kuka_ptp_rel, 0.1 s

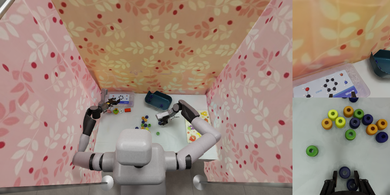R joints 59 55 -84 -86 17 0 66, 365 -167 35, -17 47 -87, 94 34 0, 36. L joints -13 48 17 -101 -57 43 -8, 532 217 149, 68 -47 -56, -43 -88 20, 41. Camera -90 -34 1338, 47 0 -88, -1 -100 0

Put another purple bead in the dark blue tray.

R: PTP_REL {A1 -0.31, A2 -0.40, A3 -0.16, A4 0.20, A5 -0.19, A6 0.06, A7 -0.45}
R: GRIP(36.8)
L: GRIP(42.2)
